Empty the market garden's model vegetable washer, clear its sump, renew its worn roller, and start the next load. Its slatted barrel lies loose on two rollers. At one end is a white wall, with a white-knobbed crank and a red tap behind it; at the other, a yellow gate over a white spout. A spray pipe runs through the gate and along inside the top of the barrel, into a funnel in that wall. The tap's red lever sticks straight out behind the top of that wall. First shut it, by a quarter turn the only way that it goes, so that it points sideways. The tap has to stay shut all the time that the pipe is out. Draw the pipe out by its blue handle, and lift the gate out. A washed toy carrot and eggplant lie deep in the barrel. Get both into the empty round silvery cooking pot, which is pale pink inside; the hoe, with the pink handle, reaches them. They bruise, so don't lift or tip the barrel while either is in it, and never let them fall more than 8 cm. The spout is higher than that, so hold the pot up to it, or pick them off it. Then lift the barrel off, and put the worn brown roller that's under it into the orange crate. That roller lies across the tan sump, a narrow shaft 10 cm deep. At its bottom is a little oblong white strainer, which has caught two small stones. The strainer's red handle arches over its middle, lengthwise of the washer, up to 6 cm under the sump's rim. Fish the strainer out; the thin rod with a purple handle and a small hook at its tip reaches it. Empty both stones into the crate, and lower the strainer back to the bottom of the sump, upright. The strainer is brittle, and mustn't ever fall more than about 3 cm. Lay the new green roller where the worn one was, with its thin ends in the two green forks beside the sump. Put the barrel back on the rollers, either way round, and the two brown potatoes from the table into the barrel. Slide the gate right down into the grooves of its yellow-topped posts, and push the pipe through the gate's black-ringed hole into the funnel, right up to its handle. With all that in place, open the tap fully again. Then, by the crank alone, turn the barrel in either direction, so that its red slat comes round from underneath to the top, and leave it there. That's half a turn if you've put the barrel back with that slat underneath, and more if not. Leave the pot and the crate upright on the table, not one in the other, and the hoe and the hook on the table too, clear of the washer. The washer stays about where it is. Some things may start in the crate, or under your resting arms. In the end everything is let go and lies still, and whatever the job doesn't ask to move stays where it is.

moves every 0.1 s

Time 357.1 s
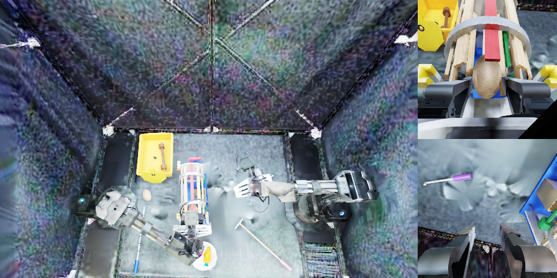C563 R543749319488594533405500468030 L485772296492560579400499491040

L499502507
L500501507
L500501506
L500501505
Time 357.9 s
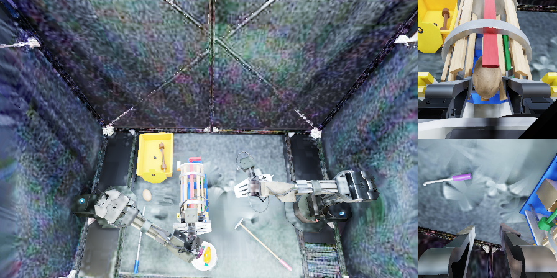C563 R543749319488594533405500468030 L484772298492560579400499491040

L500501502
hold
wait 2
L500501501500500500514
L500501500500500500509
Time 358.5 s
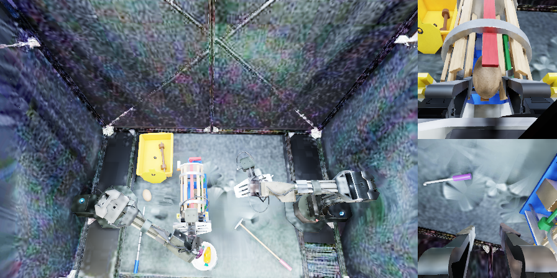C563 R543749319488594533405500468030 L484772298492560579400498491043

L499501501500500500507
L499501502
hold
hold
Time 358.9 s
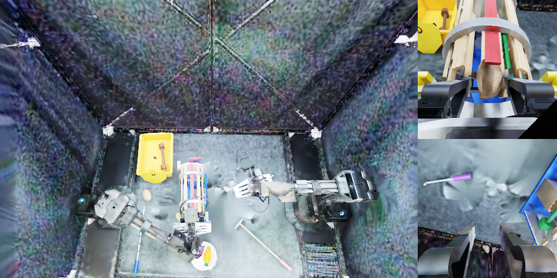C563 R543749319488594533405500468030 L485772297493561579400499492045

L500498492
L501496482
L502490469
L502489458
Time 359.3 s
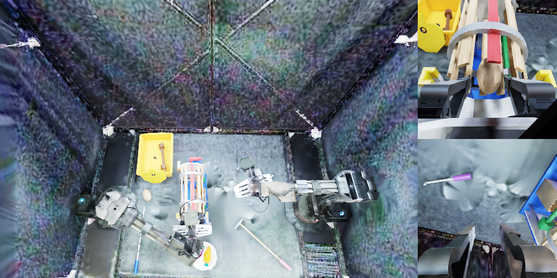C563 R543749319488594533405500468030 L485768293491560579401499489047

L502493463
L499492463
L498490461
L498493469
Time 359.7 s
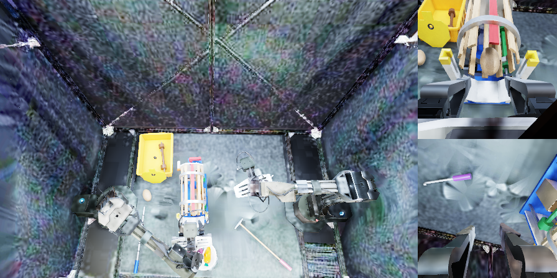C563 R543749319488594533405500468030 L485764283491560579401499490047

L484496473
L471499478500501501500
L468499481
L463499486
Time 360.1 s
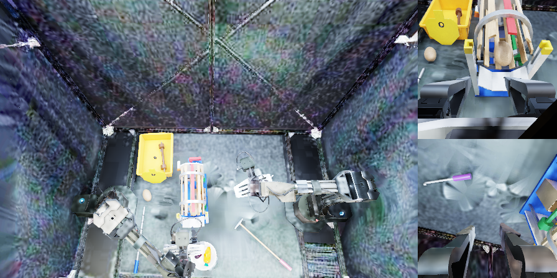C563 R543749319488594533405500468030 L477763277491559580401498490047

L460502492
L457504494
L469504494
L470507500500500501500
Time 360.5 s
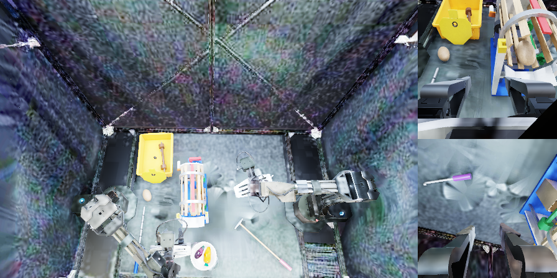C563 R543749319488594533405500468030 L464764277491560580400498490047

L467510507
L462512511500498501500
L472509505
L475511510500498500500
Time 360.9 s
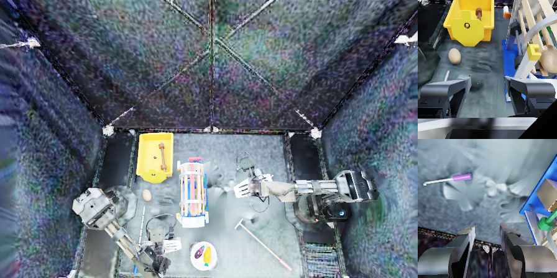C563 R543749319488594533405500468030 L454766282489559580401498487047

L473514516501497500500
L469515522501496501500
L478512514501497501500
L480512518501496501500
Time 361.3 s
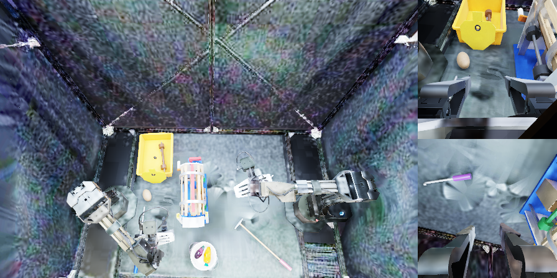C563 R543749319488594533405500468030 L446770288486559580401498484047

L478515524501494501500
L475517529501493501500
L482513520501495501500
L482514521501494501500
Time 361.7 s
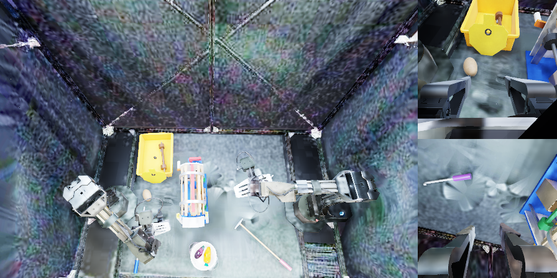C563 R543749319488594533405500468030 L440774297481558579403499478047

L480516525500493501500
L478518531501491501500
L484514521501494502500
L484515521501494502500
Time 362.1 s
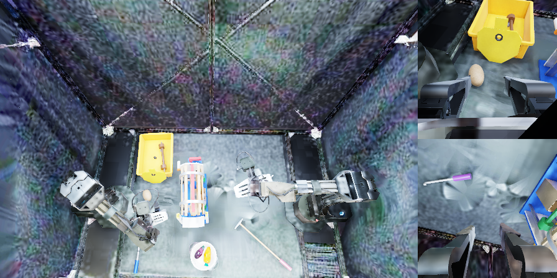C563 R543749319488594533405500468030 L434778307475558577405499470047

L481518524501493501500
L479521530501491501500
L484516522501494502500
L487518516501495502500
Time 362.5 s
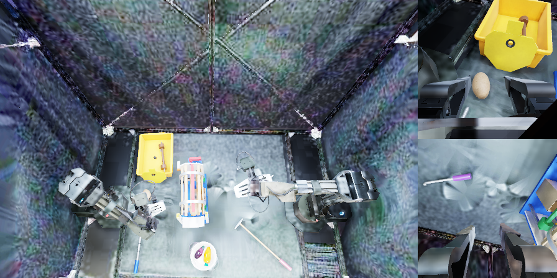C563 R543749319488594533405500468030 L429783315469559575407499463047

L488520514502496501500
L488522513502496501500
L489520512502497503500
L491516509502498503500
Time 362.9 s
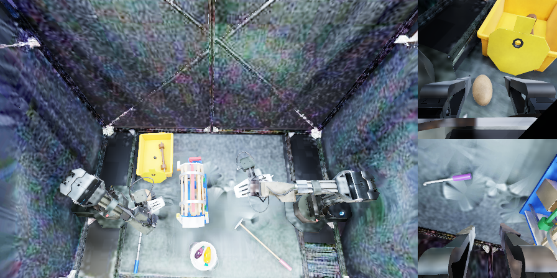C563 R543749319488594533405500468030 L426789320467559574409500459047

L493514505501498503500
L495513502501499502500
L496513501
L496512500502499503500
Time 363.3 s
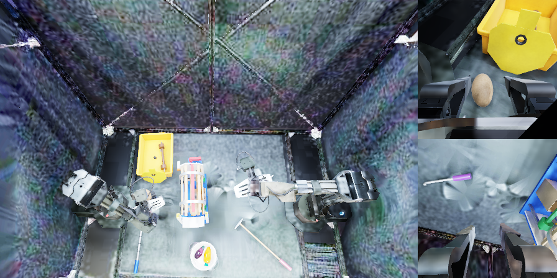C563 R543749319488594533405500468030 L426792320467559573409500459047

L496511500502499503500
L495510500502499503500
L495510500
L495509501
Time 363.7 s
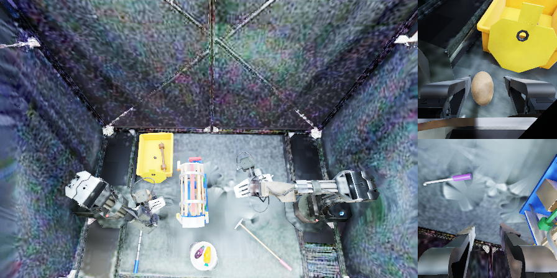C563 R543749319488594533405500468030 L426794320466559573409499459047

L495507501
L496505500
L496504500
L496504500
L495504500
L496503500
L496503500
L495503500
L495503500
L495503500
L496503500
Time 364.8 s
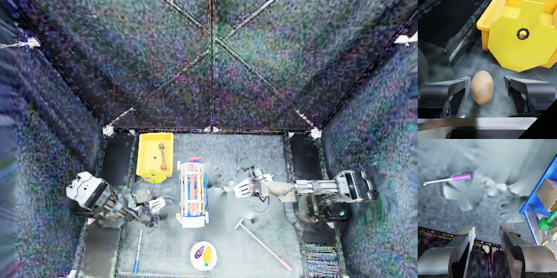C563 R543749319488594533405500468030 L426795321466559574409499459047

L496503500
L496503500
L496503500
L496503500
L497502499
L497502499
L496502500
L496502500
L497502500
L496502500
L497502500
L497502500
L497502500
L496502500
L495509499501499502518
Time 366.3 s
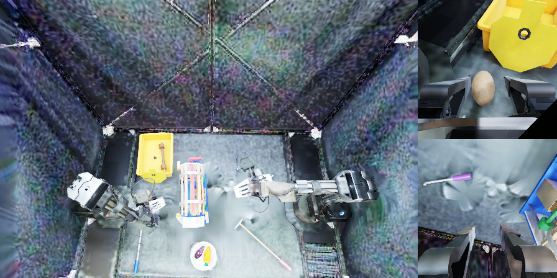C563 R543749319488594533405500468030 L426795321465558574409499458051

L493514499501499502518
L493518499501500502510
L494518499
L496516499
